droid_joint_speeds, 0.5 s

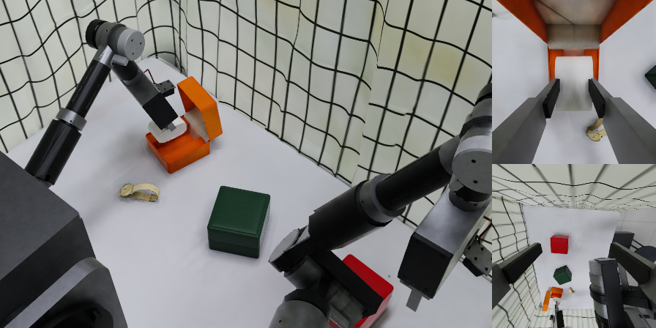R joints 157 -108 -66 -111 -85 150 12, 386 -386 396, -1 -1 -100, -100 -1 1, 82. L joints 59 114 78 88 -160 97 24, 538 254 111, 33 -10 -94, -27 -96 1, 31. Camera -55 -454 1092, 48 40 -78, 64 -77 0

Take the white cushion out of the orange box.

[0.00, 0.00, 0.00, 0.00, 0.00, 0.00, 0.00, 0.00, 0.10, -0.01, 0.25, 0.05, 0.03, 0.04, -0.31, 0.76]
